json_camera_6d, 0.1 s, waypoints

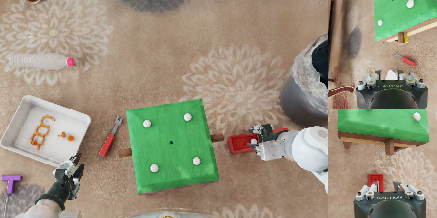R 259 88 1105, -28 0 96, -13 -99 -4, 36. L -226 141 987, 18 -45 87, 12 89 44, 36. Camera 1238, 0 -34 -94
{"right": {"position": [0.259, 0.088, 1.105], "rotation": [-0.952, 0.136, -0.275, -0.130, -0.991, -0.039], "gripper": 0.036}, "left": {"position": [-0.226, 0.141, 0.987], "rotation": [0.977, -0.021, -0.214, 0.115, 0.891, 0.439], "gripper": 0.036}}

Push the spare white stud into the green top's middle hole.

{"right": {"position": [0.317, 0.088, 1.187], "rotation": [-0.954, 0.024, -0.300, -0.125, -0.939, 0.321], "gripper": 0.037}, "left": {"position": [-0.229, 0.139, 0.983], "rotation": [0.977, -0.016, -0.214, 0.112, 0.890, 0.442], "gripper": 0.037}}
